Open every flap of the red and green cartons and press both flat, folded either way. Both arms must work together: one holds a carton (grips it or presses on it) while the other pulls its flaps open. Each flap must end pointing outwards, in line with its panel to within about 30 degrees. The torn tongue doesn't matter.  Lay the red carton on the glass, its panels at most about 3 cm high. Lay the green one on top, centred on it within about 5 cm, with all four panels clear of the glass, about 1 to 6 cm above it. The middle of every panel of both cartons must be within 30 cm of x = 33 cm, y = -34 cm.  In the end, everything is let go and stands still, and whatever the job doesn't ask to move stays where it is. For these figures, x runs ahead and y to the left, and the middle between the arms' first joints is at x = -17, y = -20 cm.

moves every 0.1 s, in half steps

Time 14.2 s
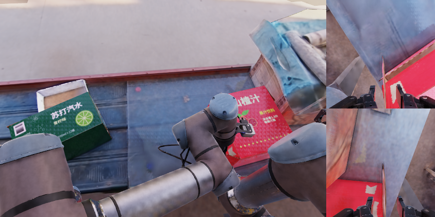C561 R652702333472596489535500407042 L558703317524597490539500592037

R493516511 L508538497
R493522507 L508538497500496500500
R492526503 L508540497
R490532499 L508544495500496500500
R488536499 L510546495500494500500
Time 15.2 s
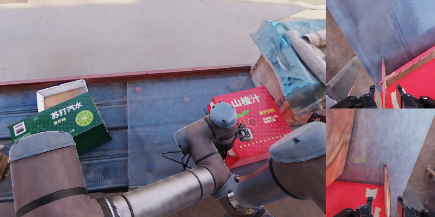C561 R650710334473596489536500407042 L560713316524597491536500593037

R492530497500498500460 L500502498500500500463
R494520499500498500460 L500500500500500500463
R496512500500498500460 L500500500500500500463
R498506500500500500460
R498504500500500500475 L500498500500500500476
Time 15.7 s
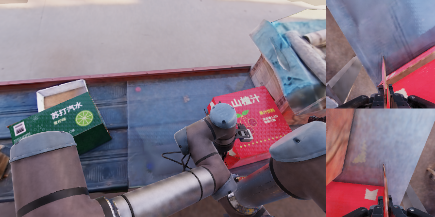C561 R649713334473596489537500407006 L560714316524597491536500593006

R498504500500500500491 L500498500500500500491
hold
hold
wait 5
R490500499 L490498503
R482500500 L482498504500502500498
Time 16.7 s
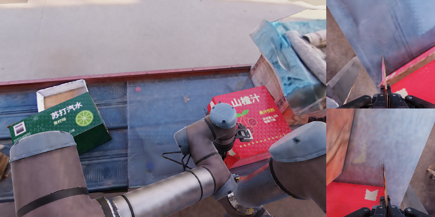C561 R649713334473596489537500407003 L560714316524597491536500593003

R470498497500502500497 L471496510500504500498
R462498497500504500497 L461498513
R500500500500500500497 L500500500500500500498
R500500500 L500500500
R508500501 L508500497
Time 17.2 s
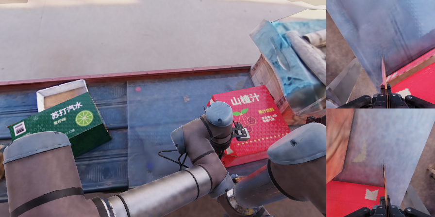C561 R647713334473596489536500407003 L557713317524597490536500593003

R508500501 L506500499
R508500501 L504502500
R506500501
R506498501
R504498500
R504498500
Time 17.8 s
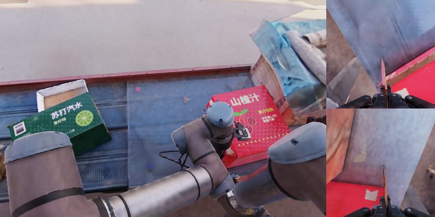C561 R647713334473596489537500407003 L558713317524597491536500593003

R504498500
hold
R494498499 L492502501500502500498
R486498499500502500497 L486502503500504500498
R476496498500504500497 L475502508
R466496497500506500497 L465500511500506500498
R460496497500506500497 L459496514500506498498
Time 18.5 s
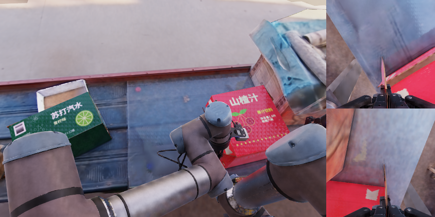C561 R645713333473596490535500406003 L556714318524597490538500593003

R456496496500506500497 L455494514500508498498
R460494497500506500497 L457494514500506498498
R460496497500506500497 L457494514500506500498
R460496495500508500497 L455494514500506500498
R458496494500508500497 L452494516500508500498
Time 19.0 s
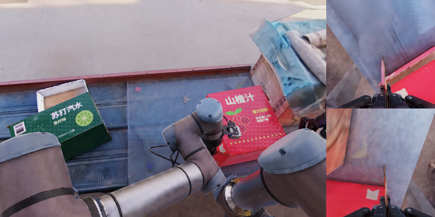C561 R639713333472596490532500405003 L549713320524597490541500591003

R456496494500508500497 L452494516500508500498
R456496494500508500497 L452494518500508500498
R456496494500508500497 L452494518500508500498
R456496494500508500497 L450494518500508500498
R460496495500508500497 L454494516500508500498
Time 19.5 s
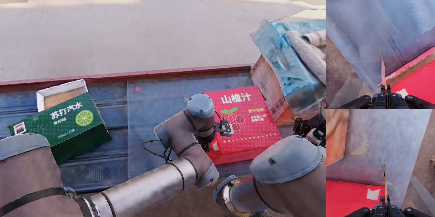C561 R633712332472596491528500404003 L543713322523597489544500590003

R459496492500508500497 L454496516500508500498
R459496492500508500497 L454496516500508500498
R457498492500508500497 L454498518500508500498
R457498492500508500497 L452498518500508498498
R455498492500508500497 L452498518500508498498
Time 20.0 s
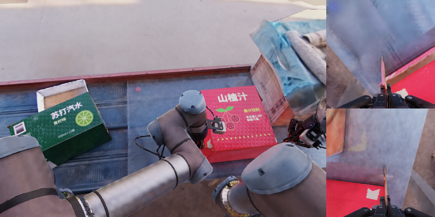C561 R626712330472596492524499403003 L536713325522597488548500588003

R455498492500508500497 L452498518500510498498
R455498492500510500497 L452496518500510500498
R459498492500508500497 L456496516498508500498
R459498492500508500497 L456496518498508500498
R459498492500508500497 L456498518498508500498
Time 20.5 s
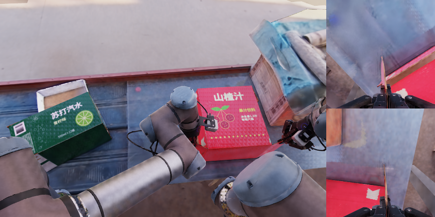C561 R620712329471596493520499402003 L529713328522597486552500585003

R457498492500510500497 L454498520500510500498
R455500492500510500497 L454498520500510500498
R453500492500510500497 L452498520500510500498
R453500492500510500497 L452498520500510500498
R453498492502510500497 L452498520500510500498
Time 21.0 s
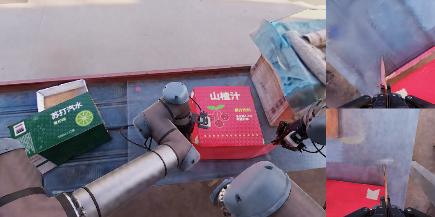C561 R613712328471596495515499401003 L523713331521597485556500583003

R459498492502510500497 L456498518500508500498
R457498492502510500497 L456498518500508500498
R457498492500510500497 L456498518500508498498
R455498492500510500497 L456498520500510498498
R453500492500510500497 L454498520500510498498
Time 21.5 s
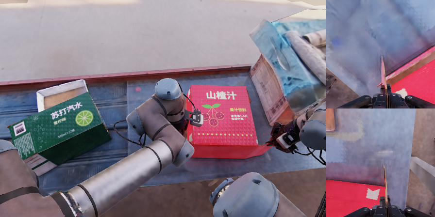C561 R607712327471596497510500400003 L516713334521597484560500580003

R453500490500510500497 L454498522500510500498
R453500490500510500497 L454496522500510500498
R453500490500510500497 L454496522500510500498
R457498492500510500497 L458496520500510500498
R455498492500510500497 L458496522500510500498
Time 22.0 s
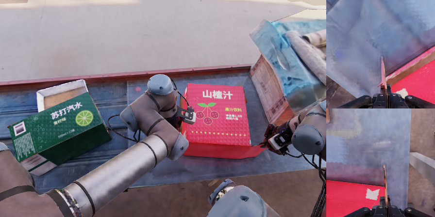C561 R600712325471596498505500400003 L510713337520597483564500577003

R455498492500510500497 L460496523500510500498
R453498492500510500497 L458496522500510500498
R451500490500510500497 L458498524500510498498
R451500490500510500497 L458498524500510498498
R451500490500510500497 L458498524500510498498
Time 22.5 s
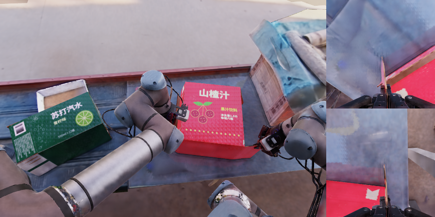C561 R593712324471596500500500400003 L504713341519597482568500573003

R451500490500510500497 L458498524500512500498
R455500492500510500497 L460498523500510500498
R455498492500510500497 L462498523500510500498
R453498492500510500497 L462498523500510500498
R453498492500510500497 L460498525500510500498
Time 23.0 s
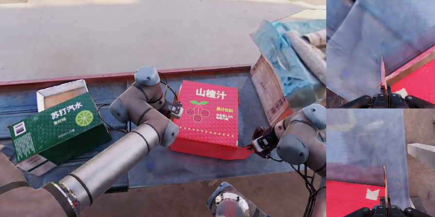C561 R586712323471596501494500400003 L498713344518597481572500569003

R451498492500510500497 L460498525500510500498
R451500492500512500497 L460498525500512500498
R451500492500512500497 L460498525500512500498
R450500494500512500497 L460498525500512500498
R454500494500510500497 L462498523500510500498
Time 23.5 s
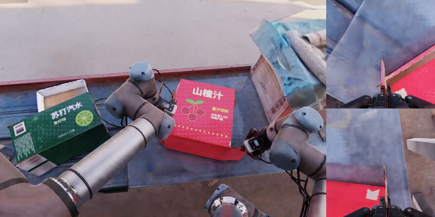C561 R579712321471596503489499401003 L492712348517597480576500565003

R454500494500510500497 L462498523500510500498
R454500494500510500497 L464500523500510500498
R452500494500510500497 L464500525500510500498
R452500494502510500497 L462500525500510498498
R450500494502510500497 L462500525500510498498
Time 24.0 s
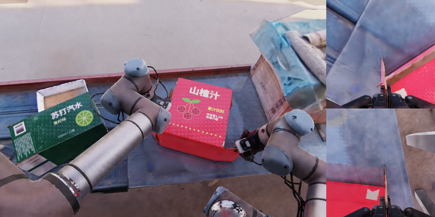C561 R572712320471596504483499401003 L486713351516597479579500561003

R450500494502510500497 L462500525500510498498
R450500494500512500497 L462500525500510500498
R454500494500510500497 L466500523500510500498
R454502494500510500497 L466500523500510500498
R454502494500510500497 L466500525500510500498
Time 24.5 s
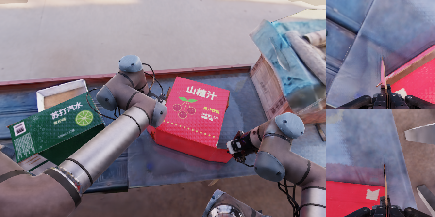C561 R565712319471596506478500402003 L481713355515597479582500557003

R452502494500510500497 L466500525500510500498
R452502494500510500497 L466500525500510500498
R454502494500510500497 L468500523500510500498
R456502496500510500497 L470500521500510500498
R460502497500510500497 L472500520500508500498
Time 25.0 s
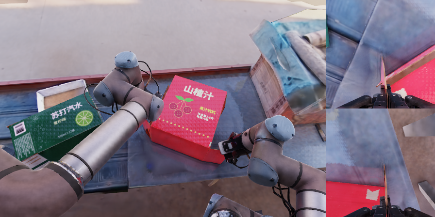C561 R558713319472596508473500404003 L476713358513597478585500552003

R464500497500508500497 L474500518500508500498
R468500497500508500497 L477500516500508500498
R470500497500506500497 L479500516500506500498
R478500498 L483500511
R480500498 L485500511500504500498
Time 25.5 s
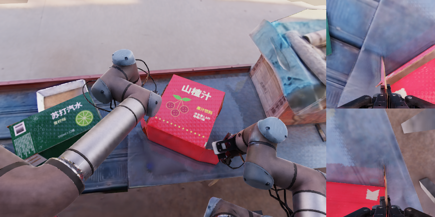C561 R553713318472596508469499405003 L473713361513597477587500549003

R482500498502504500497 L487500509
R482500498 L487500509500504498498
R482500498 L487500509
R484500499500504500497 L489500509
R484500499 L489500507500504500498
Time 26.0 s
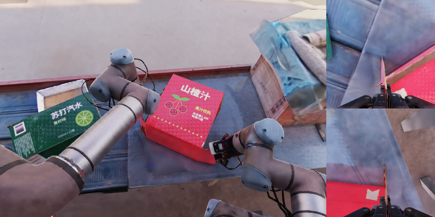C561 R551713318472596509468500405003 L471714362513597477588500548003

R486500499 L491500507
R488500499500504500497 L492500505
R488500499 L492500505
R490502499 L492500505
R490502499 L492500505500502500498
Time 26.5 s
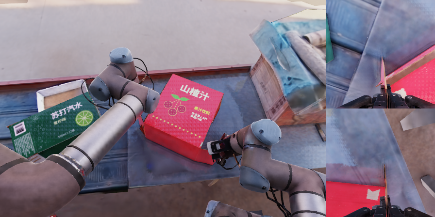C561 R549713318473596510466500406003 L471714363512597477588500547003

R490502497 L492500505
R490502497 L492500505
R490502497500502502497 L492500505
R490502497 L492500503500502500498
R490502497 L494500503
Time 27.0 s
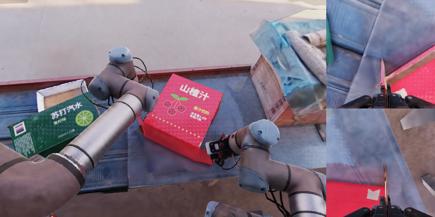C561 R548713318473596511466501406003 L470714364512597477589500546003

R490502497498502500497 L494500503
R488502497 L494500503500504500498
R490502497 L494500503
R492502497 L494500503
R500500500 L500500500500500500498
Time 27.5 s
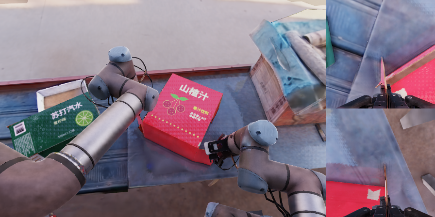C561 R547713318473596511465500406003 L469714364512597477590500545003

hold
R502498500
R502496500
R504494498
R504492500
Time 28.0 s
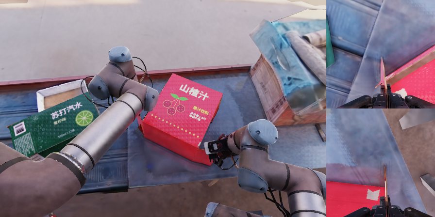C561 R547713318473596510465500406003 L469714364512597477589500545003

R504492500
R504494502
R502494502
R502496502
R502496502
R500496502502500500497 L498498498
L498498496
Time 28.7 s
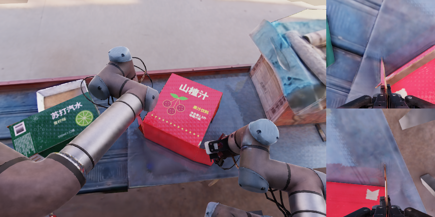C561 R547712318473596510465500406003 L469714364512597477589500545003

R498500500504500500497 L496498496
R496500500 L496498498
R494502499 L496498500
R492504499 L494500501
R492504499 L494500503
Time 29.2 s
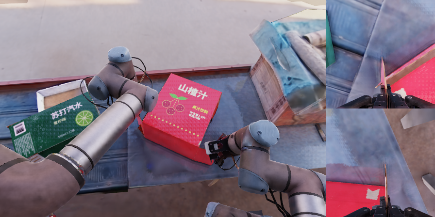C561 R547712318473596512465501406003 L469713363512597477589500545003

R490504497 L494500503
R490504497500502500497 L493500505500502500498
R492504497 L495500506
R494504497 L496500504
R496504498 L498502504
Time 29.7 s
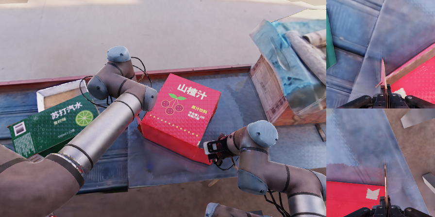C561 R546712318473595512464502407003 L468713364512597477590500544003

R496504498 L498502504
R498504498
R498504498
hold
hold
